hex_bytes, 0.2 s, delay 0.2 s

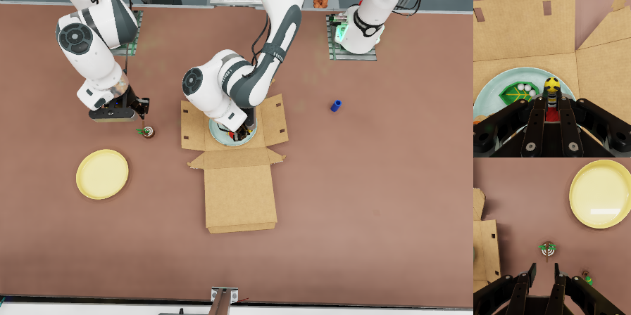R -337 795 414, 0 100 -1, -100 0 -3, 36. L 34 878 393, 42 91 1, -1 2 -100, 13. Camera 927, 0 95 32, 100 0 0

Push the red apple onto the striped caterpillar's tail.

8008008008008008009998057FE8037FA808802FFF
